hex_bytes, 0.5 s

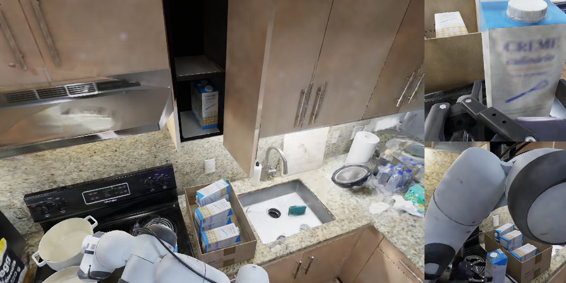R -237 1062 591, 94 34 4, 4 1 -100, 86. Camera 1198, 0 57 82, 100 1 0

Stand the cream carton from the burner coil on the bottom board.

802804806800800800000
